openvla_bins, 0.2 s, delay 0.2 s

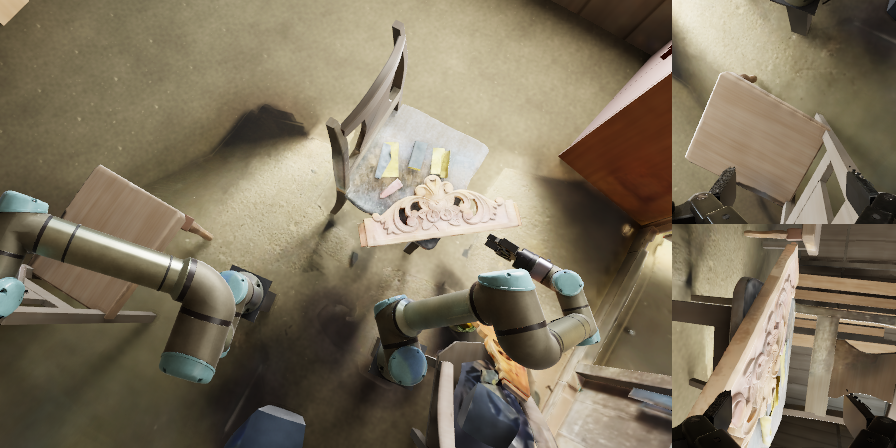R 528 52 1452, -77 -52 37, -26 -27 -93, 88. L -744 115 999, -7 11 99, -7 99 -11, 88. Camera 1529, 0 -22 -97

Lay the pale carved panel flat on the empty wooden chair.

129 131 148 132 116 140 255 128 128 128 128 128 128 255
